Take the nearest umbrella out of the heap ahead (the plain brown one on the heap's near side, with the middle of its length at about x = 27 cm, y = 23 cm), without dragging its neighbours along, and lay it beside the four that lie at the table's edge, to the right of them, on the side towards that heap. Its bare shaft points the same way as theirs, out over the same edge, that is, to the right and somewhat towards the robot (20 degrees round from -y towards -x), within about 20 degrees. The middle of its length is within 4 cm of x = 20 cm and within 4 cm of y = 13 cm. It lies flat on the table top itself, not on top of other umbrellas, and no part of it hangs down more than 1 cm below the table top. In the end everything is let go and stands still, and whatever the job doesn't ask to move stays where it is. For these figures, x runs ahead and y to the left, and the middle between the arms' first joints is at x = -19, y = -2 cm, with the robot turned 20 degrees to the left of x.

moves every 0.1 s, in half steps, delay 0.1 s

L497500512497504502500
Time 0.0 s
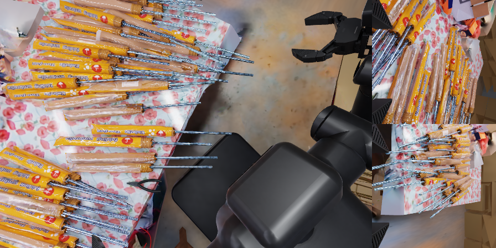C581 R585664352427559535543499590108e639678270 L422669200472557577594498535108e503673129

L494500525495510504500
L490500550490520507500
L482502566486524508500
L483504586483532511500
L482506599480538513500
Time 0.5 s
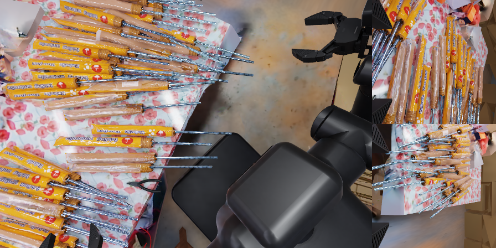C581 R585664352427559535543499590108e639678270 L419669214482563575598507518108e489666128

L483510603478540514500
L483512600478540514500
L488514597477540513500
L490516596477540513500
L492520592477540513500
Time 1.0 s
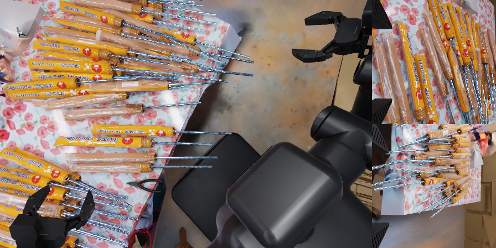C581 R585664352427559535543499590108e639678270 L416671240499576565595520478108e460644134

L491524587477538513500
L491526584478538514486
L490530580476538515486
L490538573474536515478
L494546572474536515484
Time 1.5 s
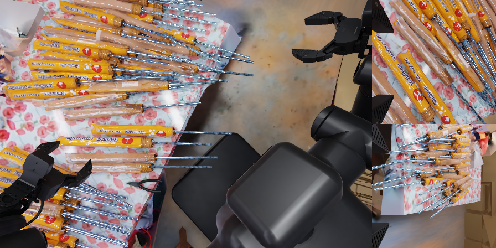C581 R585664352427559535543499590108e639678270 L415677264508588547578524442093e441609156

L501548574475538514481
L506546578477538513487
L505550576478538514481
L508552577478538514486
L513556573478538514481
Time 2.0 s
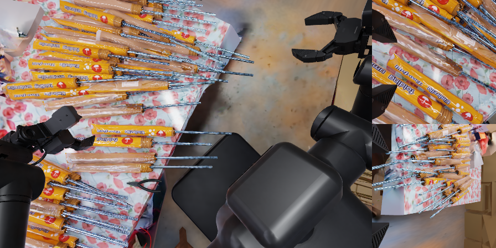C581 R585664352427559535543499590108e639678270 L417688283509597525548517414066e437599193

L516560574478540514487
L516558564480534513488
L515554559483530511494
L512546546486524508500
L511540537489520508500
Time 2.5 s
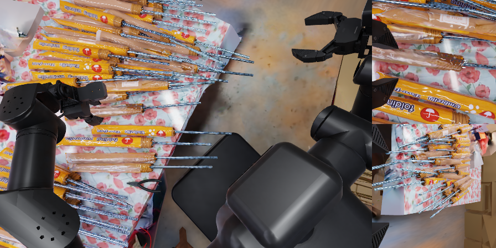C581 R585664352427559535543499590108e639678270 L421702299503600505518505402051e443608221

L505528524492512506500
L506520518495508504500
L499510508
L501502504
hold
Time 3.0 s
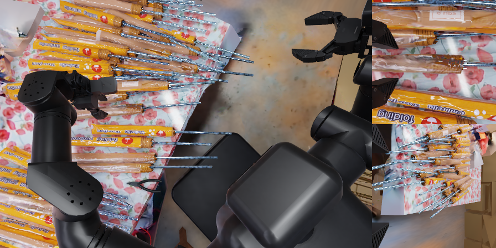C581 R585664352427559535543499590108e639678270 L422706302500600501511501401051e447615230

hold
hold
L500514500
L499528498
L499544498
L499550498
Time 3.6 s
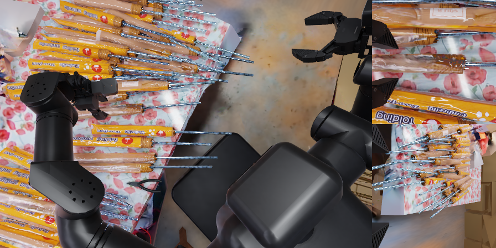C581 R585664352427559535543499590108e639678270 L421711302500600501511501401051e447618231

L500550500
L501546502
L501540502
L503536500
L501530502
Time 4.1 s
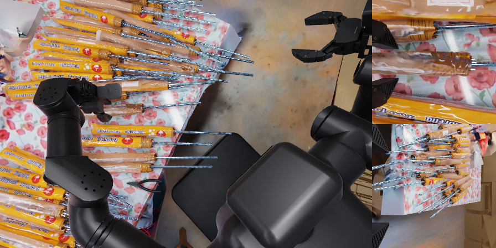C581 R585664352427559535543499590108e639678270 L421722302500600501511501401051e449625233

L501526502e502528499
L500518500e499524496
L504514502
L498508501502500499461
L500506500502502499461
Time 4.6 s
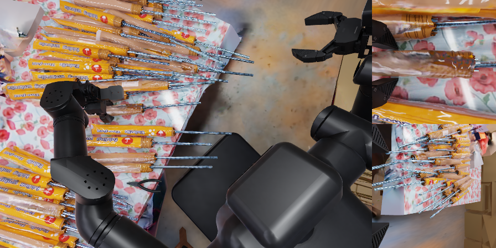C581 R585664352427559535543499590108e639678270 L421726302500600501511501401041e449630233

L501502502500500500471
L500502500500500500483
L501502502500500500483
L500502500500500500483
L501490492
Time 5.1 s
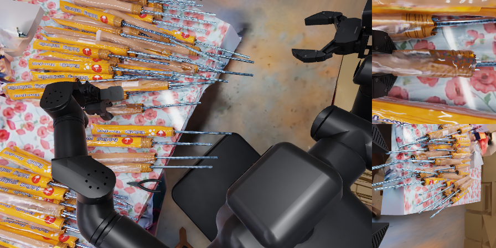C581 R585664352427559535543499590108e639678270 L421726302500600502510502401029e449629232

L502480483
L503456480
L502440483
L520440493
L536448498500504500490
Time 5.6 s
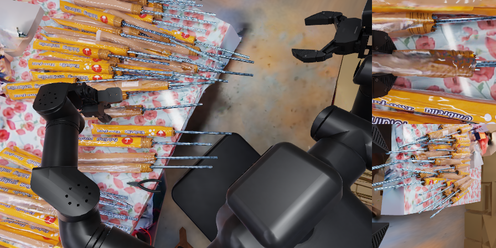C581 R585664352427559535543499590108e639678270 L423717298500600502511502401029e444620226

L574464499500508500490
L600476497500506500490
L615490496500508500490e496470485
L608498496500510500490e500484493
L583504500500508497490
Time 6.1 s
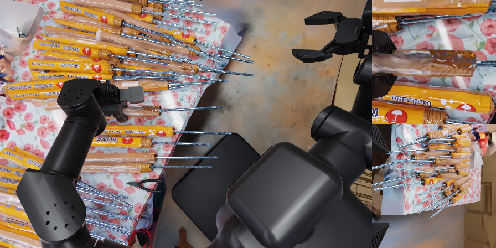C581 R585664352427559535543499590108e639678270 L446713298499600501505501400029e443611223

L556508500
L524504502
L510498500
L501496502
L500496503
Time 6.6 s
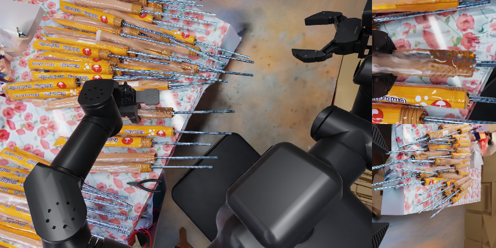C581 R585664352427559535543499590108e639678270 L453714298500600501503501400029e444610224

L500496503
L500496503
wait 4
L500510500
L500520500
L502534499
L500540497
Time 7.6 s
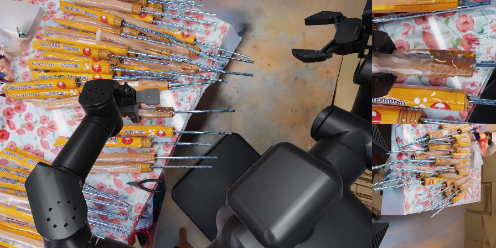C581 R585664352427559535543499590108e639678270 L454717298500600502503502400028e444612225

L499540496
L499534498
L499528498
L499524498
L499518498
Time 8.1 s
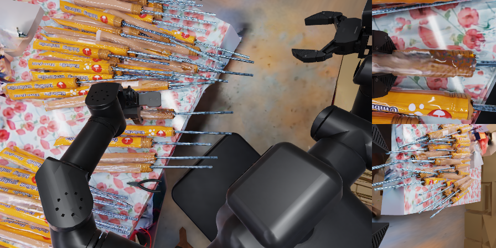C581 R585664352427559535543499590108e639678270 L454724298500600502504502400028e444616226

L500514497
L499510498500502500523e495514494
L499508498500502500523e495512494
L502504499502498499518
L499502498500500500507
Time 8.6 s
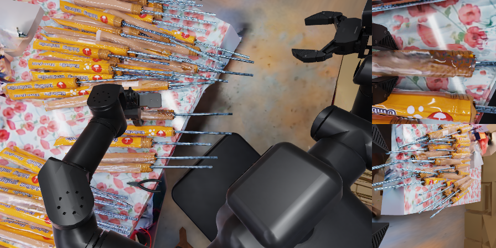C581 R585664352427559535543499590108e639678270 L454726298500600502503502400048e444618226

L499504496
L500504497
hold
hold
L500488500
L500476500
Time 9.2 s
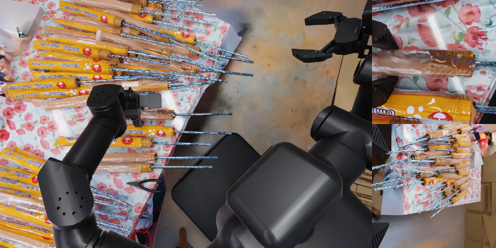C581 R585664352427559535543499590108e639678270 L454726298500600502503502400050e444617225

L500450500
L499430498
L498416501503500500511
L500412503502500499511
L501424502502500499517
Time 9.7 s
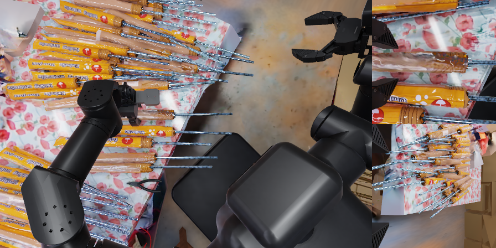C581 R585664352427559535543499590108e639678270 L454709297500600501503501400057e443609222

L500436503503500500512
L502458499500500500508
L500472500
L500488500
L500494500
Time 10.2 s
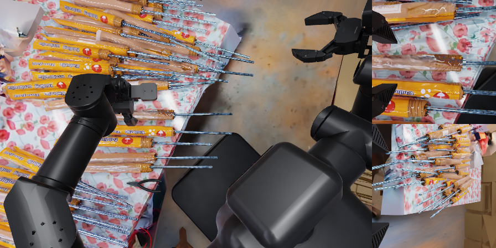C581 R585664352427559535543499590108e639678270 L453700298500600502503502400069e443604220

hold
hold
hold
hold
hold
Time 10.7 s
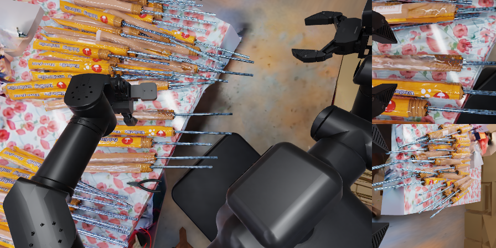C581 R585664352427559535543499590108e639678270 L453699298500600502503502400069e443604220

hold
hold
hold
hold
hold
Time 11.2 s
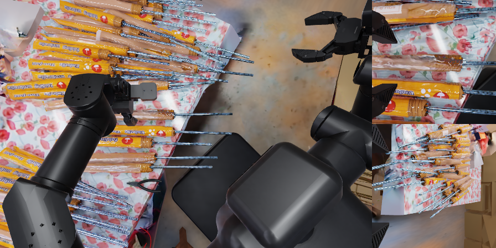C581 R585664352427559535543499590108e639678270 L453699297500600502503502400069e443604219

hold
hold
hold
hold
hold
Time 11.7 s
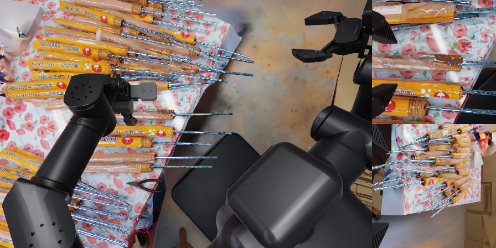C581 R585664352427559535543499590108e639678270 L453699297500600502503502400069e443604219

done
